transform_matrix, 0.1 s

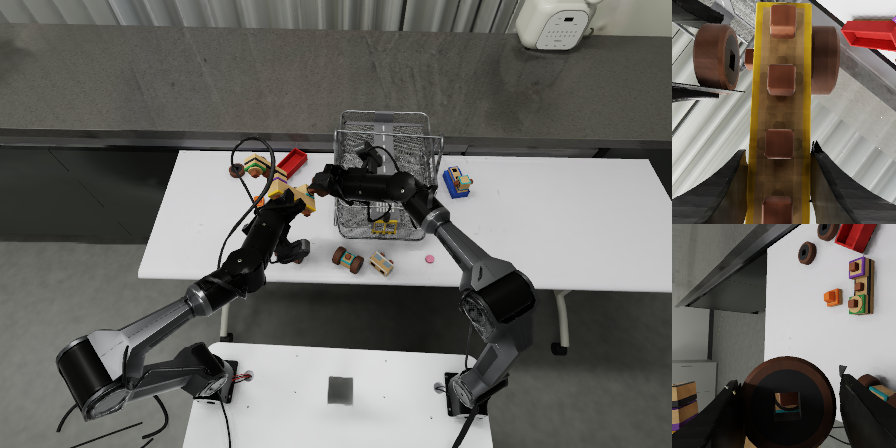R 387 54 274, 40 78 -47, 7 -54 -84, 51. L 325 139 300, 95 -13 -30, -8 81 -58, 31. Camera -130 -2 938, 52 3 -85, 5 -100 -1
right matrix: 0.912 0.074 0.403 0.387 -0.302 -0.545 0.783 0.054 0.278 -0.835 -0.474 0.274; gripper: 0.051
left matrix: -0.316 -0.077 0.946 0.325 -0.572 0.811 -0.126 0.139 -0.757 -0.580 -0.300 0.300; gripper: 0.031

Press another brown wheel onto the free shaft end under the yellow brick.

right matrix: 0.910 0.092 0.403 0.387 -0.296 -0.538 0.790 0.054 0.290 -0.838 -0.462 0.274; gripper: 0.038
left matrix: -0.316 -0.076 0.946 0.325 -0.572 0.810 -0.126 0.139 -0.757 -0.581 -0.300 0.300; gripper: 0.017
